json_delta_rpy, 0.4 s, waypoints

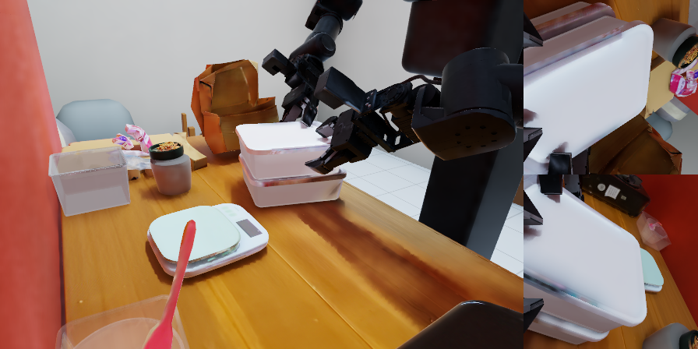R 244 -167 121, 56 64 -53, 29 -75 -60, 71. L 273 -39 117, 17 -83 -53, -61 -51 60, 76. Camera 659 462 341, -42 -81 -41, -89 46 2

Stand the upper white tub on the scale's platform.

{"right": {"position": {"x": 1.5, "y": 15.6, "z": 1.2}, "rotation": {"roll": 0.1, "pitch": 0.1, "yaw": 0.0}, "grip": 0.67}, "left": {"position": {"x": -4.6, "y": -14.6, "z": 2.9}, "rotation": {"roll": 0.2, "pitch": -0.1, "yaw": 0.0}, "grip": 0.71}}
